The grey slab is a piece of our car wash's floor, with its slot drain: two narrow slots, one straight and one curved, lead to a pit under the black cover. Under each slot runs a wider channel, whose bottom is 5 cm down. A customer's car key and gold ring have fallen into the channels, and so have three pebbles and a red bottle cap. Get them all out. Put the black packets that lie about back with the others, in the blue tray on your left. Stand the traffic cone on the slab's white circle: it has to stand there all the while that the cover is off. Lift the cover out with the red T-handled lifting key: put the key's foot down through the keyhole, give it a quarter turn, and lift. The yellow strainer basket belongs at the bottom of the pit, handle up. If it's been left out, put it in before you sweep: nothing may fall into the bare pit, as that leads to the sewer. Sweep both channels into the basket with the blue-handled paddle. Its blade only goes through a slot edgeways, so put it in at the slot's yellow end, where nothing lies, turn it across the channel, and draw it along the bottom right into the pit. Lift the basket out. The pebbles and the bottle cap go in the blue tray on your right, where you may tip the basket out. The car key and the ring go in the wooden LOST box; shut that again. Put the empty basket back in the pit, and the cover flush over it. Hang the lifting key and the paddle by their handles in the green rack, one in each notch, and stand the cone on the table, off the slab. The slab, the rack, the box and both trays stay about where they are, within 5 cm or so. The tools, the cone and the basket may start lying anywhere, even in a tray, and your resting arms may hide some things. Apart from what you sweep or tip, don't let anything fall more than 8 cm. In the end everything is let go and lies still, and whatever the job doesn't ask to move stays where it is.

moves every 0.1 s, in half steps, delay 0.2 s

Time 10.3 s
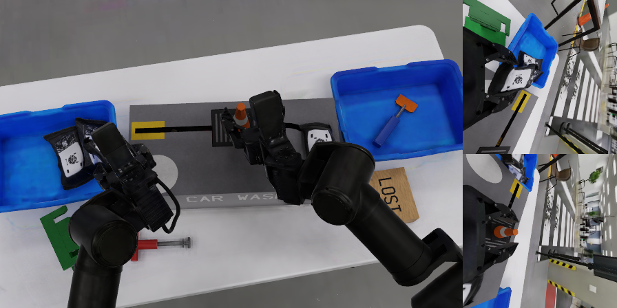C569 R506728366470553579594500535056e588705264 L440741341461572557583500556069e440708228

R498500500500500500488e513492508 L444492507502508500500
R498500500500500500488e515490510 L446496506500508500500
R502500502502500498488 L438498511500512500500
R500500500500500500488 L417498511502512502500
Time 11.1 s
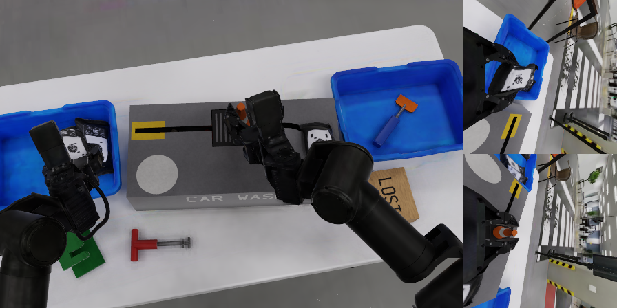C569 R505728366470553580594500535028e590704266 L416742344474573564592499539069e421697224

R502500500500500500488e514490512 L448506506502508502500
R502498502500500498489 L451516504500508502500
R500500502500500500494 L448526510500512500500
R500500502500500500494 L428530507500510502500e481478505
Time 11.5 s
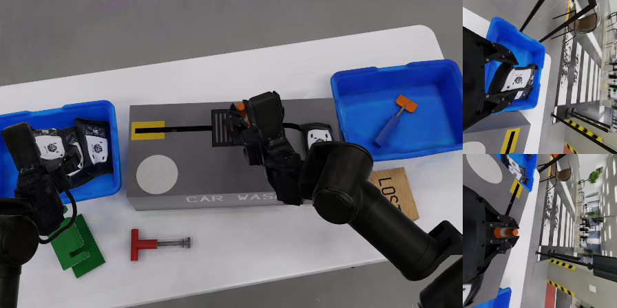C569 R505728366470553579594500535020e591703267 L404745346479572566595498531069e415692224

R502500500500500500494 L455518505500506502500
R500500500500500500504 L459528504500506502500
L458540510502510500500
Re509492509 L445552504500508502500
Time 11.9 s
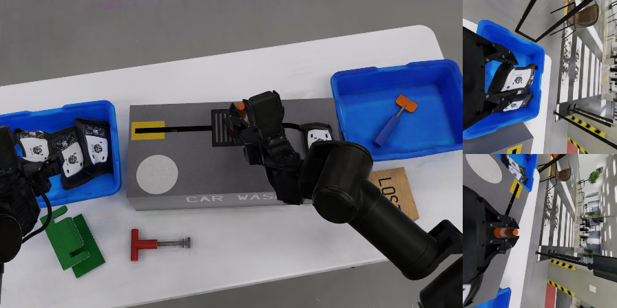C569 R505728366470553579594500535020e591703267 L394750347482572567596499526069e412689224

Re511492510 L465534505500506502500
L467536505500506502500
L466542509500508500500
L465548503
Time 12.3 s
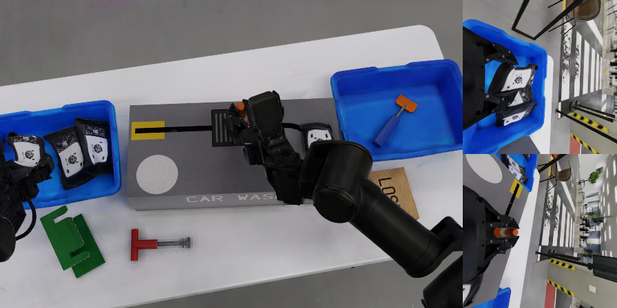C569 R505728366470553579594500535020e592702268 L385759348487572568598499520069e412688228

L481540505500502500500
L493534505
L497530504
L499514504
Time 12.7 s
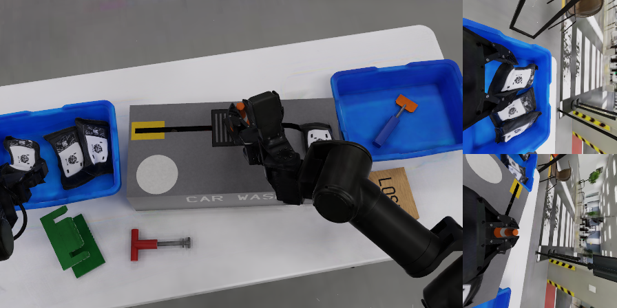C569 R505728366470553579594500535020e592702268 L380769348488572568598499518069e414688232

L501510504
L501510506
Re507494507 L503514505
Re509492507 L501512504
